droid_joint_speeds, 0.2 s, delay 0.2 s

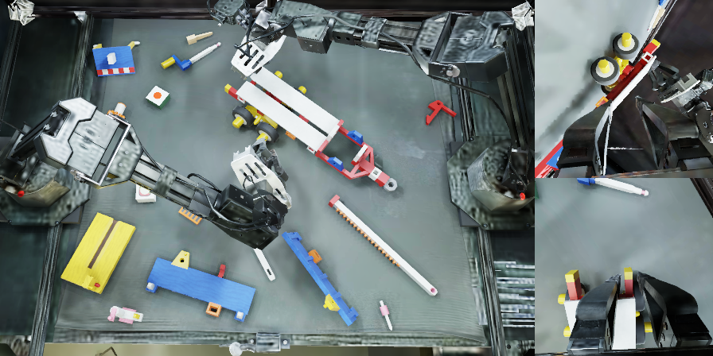R joints -25 32 -15 -5 52 15, 246 43 79, 21 28 -94, 81 -59 0, 19. L joints -18 37 -7 56 92 113, 42 7 94, 89 3 -45, 37 51 77, 28. Camera -362 5 993, 35 0 -93, 1 -100 0

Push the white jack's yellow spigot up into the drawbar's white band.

[0.03, -0.28, 0.22, 0.01, 0.03, -0.03, 0.68, -0.20, -0.45, 0.43, -0.09, -0.16, -0.04, 0.49]
